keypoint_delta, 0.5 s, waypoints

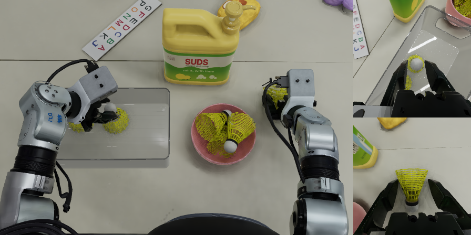R 230 722 346, -8 69 72, 100 10 2, 61. L -136 670 297, 50 81 29, 49 1 -87, 35. Camera 742, 0 92 38, 100 0 0

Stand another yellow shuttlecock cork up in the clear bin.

R500498502526501501474496500 L503501500503500494500500503
